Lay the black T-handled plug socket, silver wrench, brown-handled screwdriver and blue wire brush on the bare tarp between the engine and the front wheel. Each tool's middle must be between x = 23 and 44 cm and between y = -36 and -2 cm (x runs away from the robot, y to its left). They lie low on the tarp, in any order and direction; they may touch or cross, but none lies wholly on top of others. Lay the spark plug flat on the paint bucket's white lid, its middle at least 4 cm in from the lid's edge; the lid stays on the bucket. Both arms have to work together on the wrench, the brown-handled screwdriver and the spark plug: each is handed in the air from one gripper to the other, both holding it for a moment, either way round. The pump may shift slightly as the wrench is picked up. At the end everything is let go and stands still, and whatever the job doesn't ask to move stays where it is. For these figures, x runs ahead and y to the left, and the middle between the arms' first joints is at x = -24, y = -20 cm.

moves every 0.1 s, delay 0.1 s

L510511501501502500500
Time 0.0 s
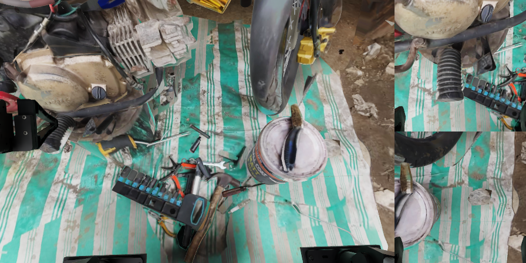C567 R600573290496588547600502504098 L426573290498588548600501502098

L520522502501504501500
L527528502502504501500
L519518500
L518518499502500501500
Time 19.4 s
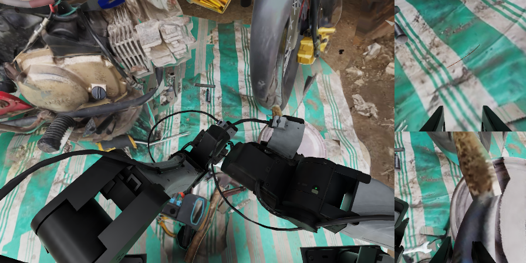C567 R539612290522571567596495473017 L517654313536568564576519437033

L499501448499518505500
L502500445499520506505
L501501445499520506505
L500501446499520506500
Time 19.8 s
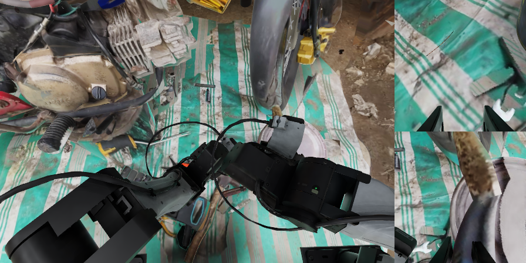C567 R539612290522571567596495473017 L518654300542570558565522427036

L499502446499519506500
L498502446499519506500
L498502446499519506500
R487506506500499500490 L495504447499518506500
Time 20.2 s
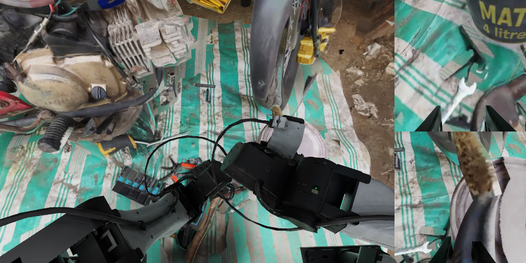C567 R539612290522571567596495473017 L520652285548571552550526418037

R475511512500498501490 L493506447498518507500
R465517517500497501490 L491509447497517508500
R473516513 L490509458497514507500
R475519514499497500490 L490508473497509505500
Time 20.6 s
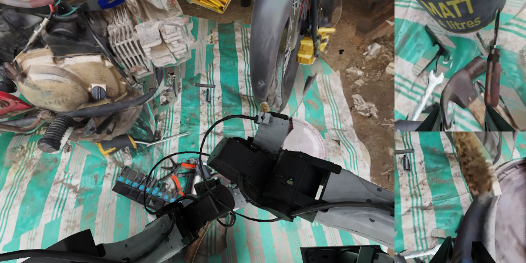C567 R531615294521570568596497474017 L521652270552573544535529411037

R474522517498496500490 L488508485497506504500
R471528520497496499490 L488508488497504504500
R479525515496496498490 L488508488497504504500
R486526519497497499490 L489508488497504504500
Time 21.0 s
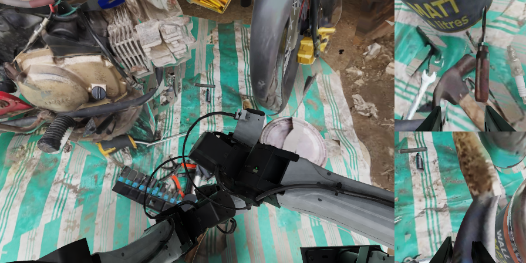C567 R522621299518570569597498476017 L521652268553573543532530410037

R490526526 L489508489497504503500
R493530533497500499490 L489507489498504503500
R498528527496500497490 L489507489498503503500
R496528526496499498490 L499512492495505506500
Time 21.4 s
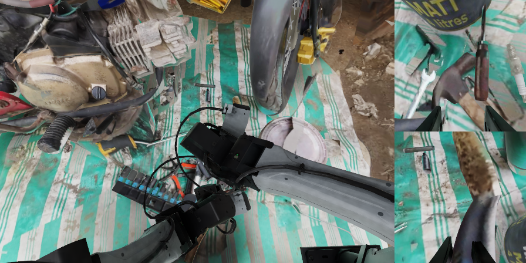C567 R518629307518570569597499476017 L521652267552574543532530410037

R493528528497498500490 L510516495492506508500
R492532533497498500490 L522518499490507508500
R497529525496499499490 L520515498491506506500
R498530525496498498490 L512519495493506504500
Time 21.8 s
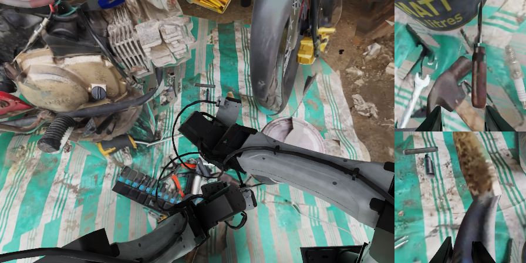C567 R515636316518570569597499476017 L525655269548579538528527408037

R495530529497498500490 L505524494495505502500
R495533534497498500490 L503529493496505502500
R500530525496499499490 L501523493496504502500
R500530524496499499490 L499515492496504502500
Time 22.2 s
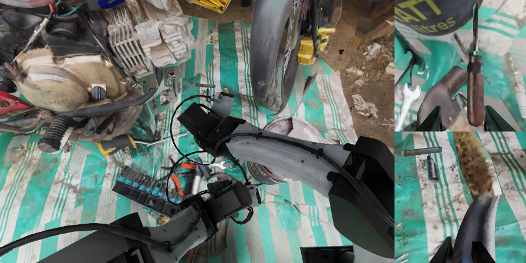C567 R513644325518571568597500475017 L529661269547581536527526407037

R497529528 L499507493497504501500
R496533534 L499506493497504501500
R501529525497499499490 L499506492497504501500
R502531524497499498490 L498507492497504501500
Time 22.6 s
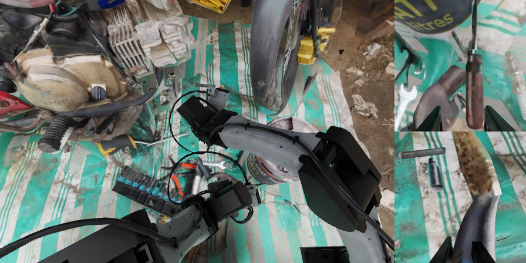C567 R512652334518571568597500474017 L529662270547581535526525407037

R500531527 L498507492497504501500
R500533529499499499490 L498507492497504501500
R506542524 L497508492497504501500
R508547519 L497508492496504502500
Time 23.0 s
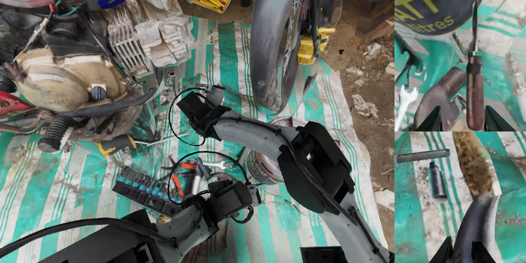C567 R510660342519570569596500474017 L529661270548580536527526407037

R508539512497499498490 L496508491496504502500
R506532506497499498490 L496509491496504502500
R503525504 L495509491496504502500
R503521504 L495509491496504502500
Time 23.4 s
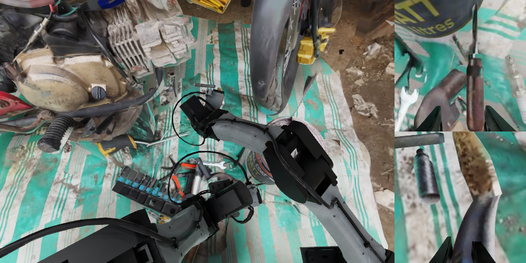C567 R512670345521571568596498473017 L530661270548580536527525407037

R504521503 L495509491496504502500
R505518502498499500520 L495509491497504503500
R505514502498499500520 L495509492497504503500
R505511502498499500515 L495509492497503502500
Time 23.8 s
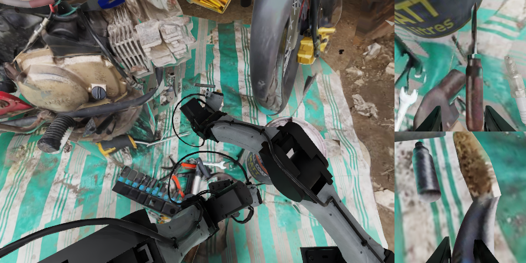C567 R511673346520570568596499473028 L530661270549580535526525407037

R505512501497499499500 L495509492497503502500
R505512501497499499500 L495509492497503503500
R505512501 L495509492496503503500
R502500494497498500500 L495509492497503502500
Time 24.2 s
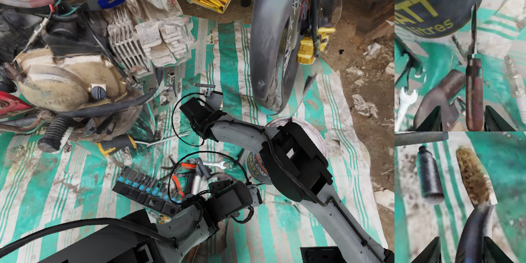C567 R511672346519570569596500473035 L530661270549580535526525407037

R499487489497498500500 L495509492497503502500
R495476484497498501500 L494509492496503503500
R493468487499498503500 L494509492496503503500
R489458490501498505500 L495509492497503502500
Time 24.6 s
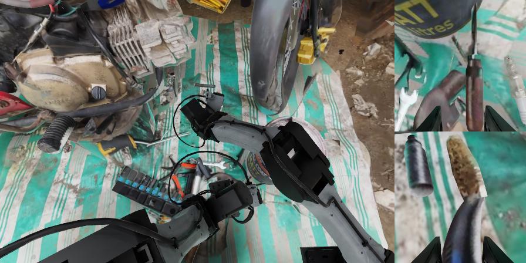C567 R513672344522572566596495473035 L530661270549580535526525407037

R489460490501498505500 L495509492497503502500
R493467489500499504500 L495509492497503503500
R496474489499499504500 L494509492497503503500
R498482491499500503500 L495509492497503502500
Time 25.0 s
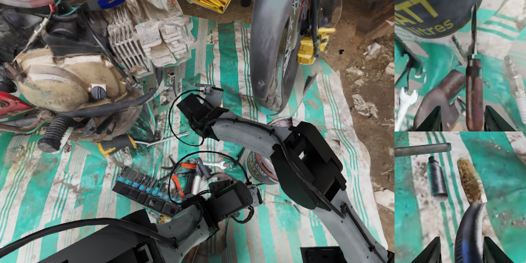C567 R510662342519571568597498475035 L530661270549580535526525407037

R498487493499500503500 L495509492496503502500
R497490494499499503500 L494509491496503503500
R497493495500499503500 L494509492497503502500
R497497494 L495509492497503502500
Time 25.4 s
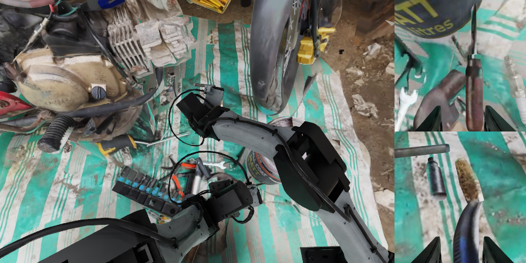C567 R510661342520571567597498474035 L530661270549580535526525407037

R498499494499499502500 L494509492497503503500
R498501494 L494509492496503503500
R498503494 L494509492496503503500
R498506494 L495509492497503502500
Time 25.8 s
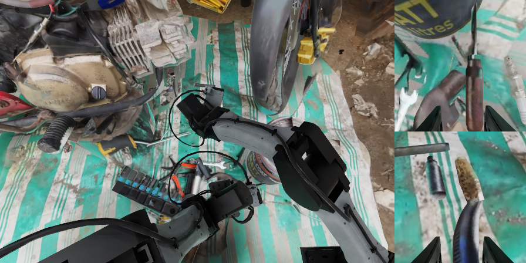C567 R510661342519571568597498474035 L530661270549580535526525407037

R499507493 L495509492497503502500
R499507493 L494509492497503502500
R500507492497499500500 L494509492497503503500
R500506492497499500500 L494509492496503503500
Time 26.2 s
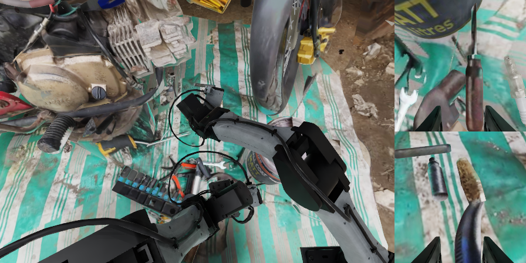C567 R510661342519571568597499474035 L530661270549580535526525407037

R499506493497499501500 L494509492496503503500
R499506493 L495509492497503502500
R499506493 L495509492497503502500
R499506493 L494509492497503502500
R499506493 L494509492497503503500
R499506493 L494509492496503503500
R500505493 L494509492496503503500
R500503495 L495509492497503502500
R500500498 L495509492497503502500
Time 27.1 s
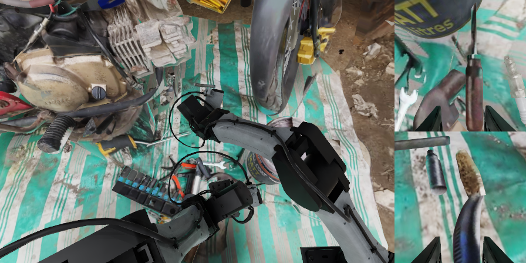C567 R510663340518572567597499475035 L530661270548580535526525407037

R500498499 L494509492497503502500
R500497500 L494509492497503503500
R500497500 L494509492496503503500
R500497500 L494509492496503503500
R500497500 L495509492497503502500
R500497500 L495509492497503502500
R500497500 L494509492497503503500
R500497500 L494509492497503503500
R499497500 L494509492497503502500
R499496501 L495509492496503502500
R499496501 L494509492496503502500
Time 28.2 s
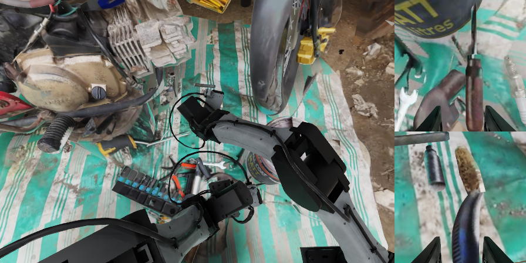C567 R510664340518573566597499475035 L530661270549580535526525407037

R499496501 L494509492497503502500
R499496501 L494509492497503503500
R499496501 L493524487495505503500
R499496501 L492538482495507503500
R499496501 L490542479494508504500
R499496501 L486540479493507505500
R499496501 L485536481494506505500
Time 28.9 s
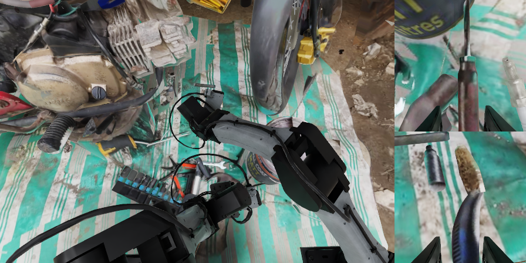C567 R510664340518573566597499475035 L531668269551579534525525406037

R499496501 L484534483495505505500
R499496501 L483533484495504506500
R499497501 L482528486495502506500
R499496501 L482523490496500506500
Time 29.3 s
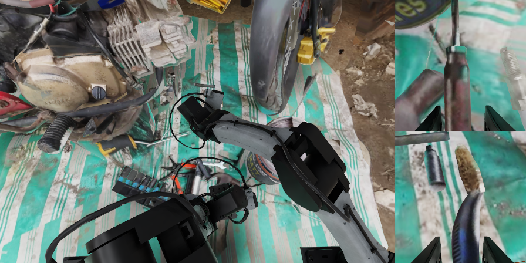C567 R510664340518573566597499475035 L531674268551579533524524406037

R499497501 L482521490496501506462
R499497501 L482521489496501506462
R499496501 L483518489496501506483
R499496501 L482518489496501506484
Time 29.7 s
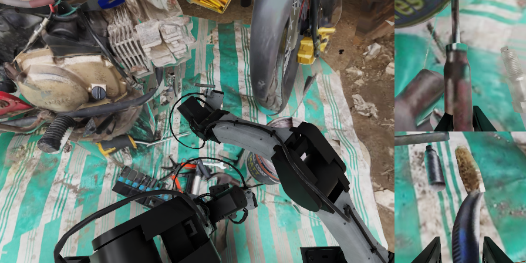C567 R510664340518573566597499475035 L531675268551579533524524406017

R499497501 L482518489496501506484
R493480496500492502500 L490495490497502503490
R487463492500484504500 L498471492499502500490
R485459490499479504500 L491459495500504499490
R484463490498478503500 L486453501502506497490
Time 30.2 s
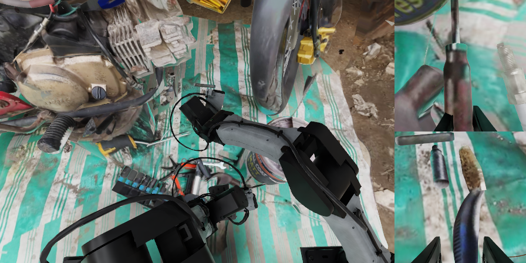C567 R509658338511573567598502482035 L531671268550580533523524406017

R488478487496478500500 L474461501501507499490
R494495489495483498500 L473481499499506502490
R499497491495484498500 L470485505503509500490
R502492495496484499500 L467485510506512498490
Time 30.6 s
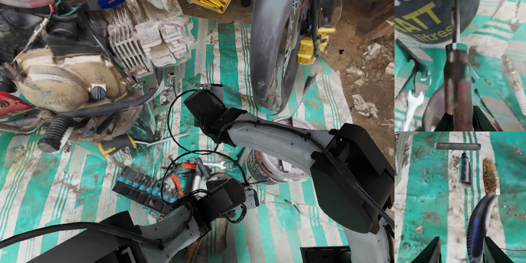C567 R506650333496575566600506499035 L528657270555577534521527406017

R503486496497484500500 L463483513508514497490
R501481497498483500500 L466482512509517497490
R500482495498482500500 L467482512510518497490
R497486492497481500500 L469485509510519498490
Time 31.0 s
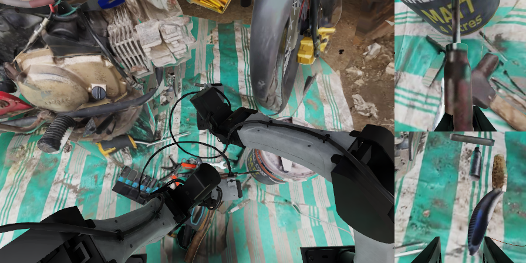C567 R506645330486577562599507514035 L518651279560571538516535408017

R497488491497481500500 L473484508510520498490
R498490491497482500500 L478482510509520497490
R499489490497482501500 L480480512510520496490
R500492493498485500500 L487484505507517497490
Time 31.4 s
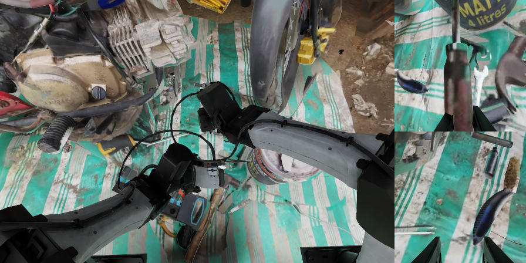C567 R504641326475579556595509530035 L508644288566565539507546411017

R501493490497485500500 L488480508508518495490
R503494486496483499500 L486476512509518494490
R504494484495482499500 L481475517510517493490
R503489483495479501506 L491480506508515494490
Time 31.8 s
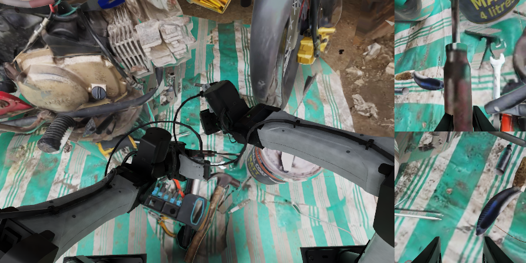C567 R505638321467581549590511542035 L501640295570561537500552415017

R502486481496476502506 L500487495505513495490
R502485477496474503507 L506498488501510498490
R502485475496472504505 L506505489500507500490
R503487473496471505507 L505506490499506500490
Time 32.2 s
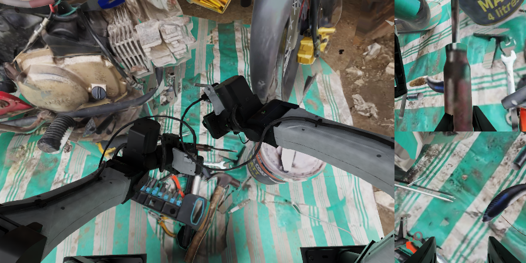C567 R506633314457582537580515559044 L500637297574557535495557418017

R504488472496471505505 L503505491498505499490
R506489470496471506508 L502505492498504499490
R506488469496471506507 L502504492498504499490
R507488469496470507509 L502504492498504499490
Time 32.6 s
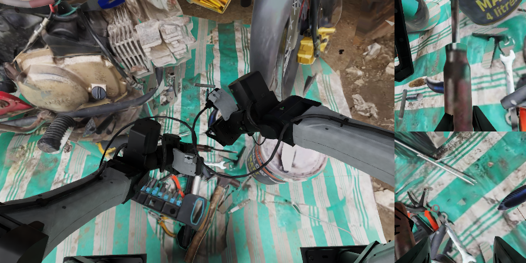C567 R510629305447582520562522575054 L500638297574557535494557418017

R506487470497470508506 L502504492498504499490
R502502470495472508509 L502504492498504499490
R499515471493474507507 L502504492498504499490
R498520476493479505500 L502503493498504499490
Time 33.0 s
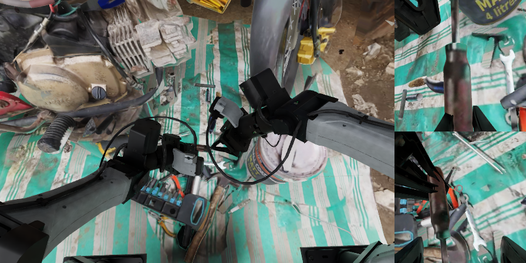C567 R513626295441580500540529587065 L500638297574557534494557418017

R491525484495485503500 L502502493498503499490
R487527490497491502500 L501502495
R485526493498494502500 L500502496
R485524492497495501500 L500502496
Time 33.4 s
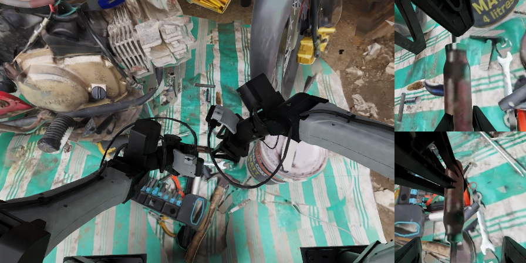C567 R511629292438578492528531591067 L500638296575557533492557418017

R487524491496496500500 L500502496
R490523493496497499500 L500502496
R491521494496498500500 L500502496
R492520495496499499500 L500502496
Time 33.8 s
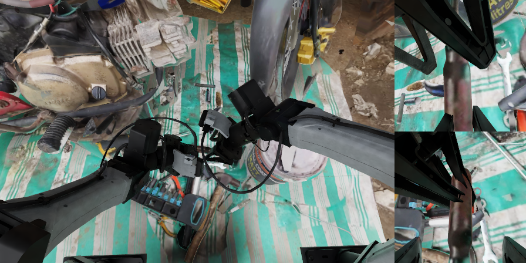C567 R507632291438578491525530592067 L501638296576557532492557418016

R493521495496499499500 L500502497
R493522495496499499500 L500502498
R496521496496500498500 L499502498
R499520496495500498500 L499502498
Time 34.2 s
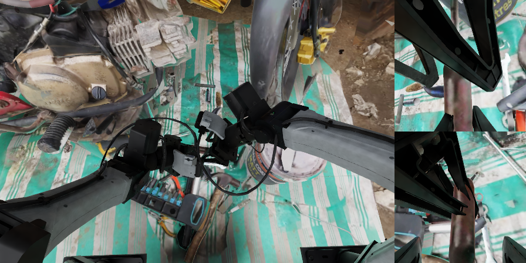C567 R504633290437577491524530592067 L501638296576557532492557418016

R500519496496500498500 L499502498
R501519497496499498500 L499502498
R501519497496499498500 L499502498
R501518497496499498500 L499502498
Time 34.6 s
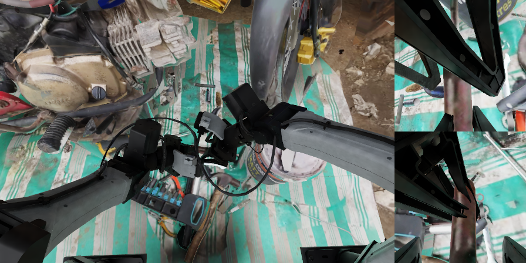C567 R504634290437577491524530592067 L501638296576557532492557418016

R501518497496499498500 L499502498
R501518497496499498500 L499502498
R501517497496499498500 L499502498
R501518497496499498500 L499502499
R500514497497499498500 L499502498
R500510498
R500509498 L499502499
